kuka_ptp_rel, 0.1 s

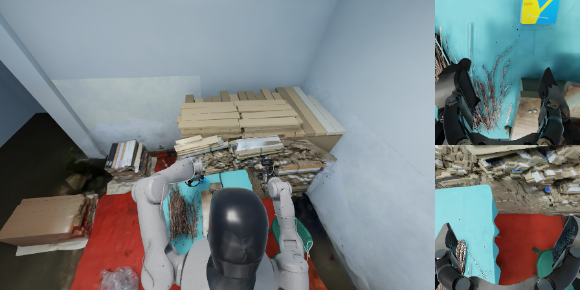R joints -52 -65 82 -113 -64 11 81, 557 -251 184, 81 12 -57, 13 -99 -2, 121. L joints -48 -73 62 -85 -82 35 -36, 506 198 110, 17 5 -99, 27 -96 0, 76. Camera -71 46 1128, 67 1 -74, 4 -100 2

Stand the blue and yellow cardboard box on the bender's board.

L: PTP_REL {A1 1.91, A2 -0.66, A3 -0.98, A4 2.21, A5 0.92, A6 0.16, A7 0.23}
L: GRIP(76.3)
